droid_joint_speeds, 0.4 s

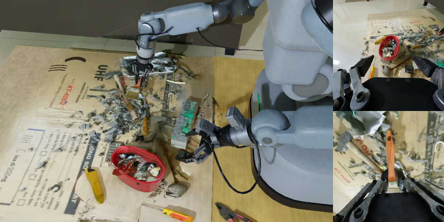R joints -40 70 8 64 129 18 66, 526 -238 73, 19 13 -97, -96 23 -16, 18. L joints 114 -73 -29 -123 -10 15 -3, 300 211 226, 80 -11 -59, -15 -99 -1, 101. Camera 280 860 1091, 7 -68 -73, -99 -11 0

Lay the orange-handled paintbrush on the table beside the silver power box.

[-0.01, -0.16, -0.24, 0.18, -0.07, -0.48, 0.08, 1.00, 0.00, 0.00, 0.00, 0.00, 0.00, 0.00, 0.00, 0.00]
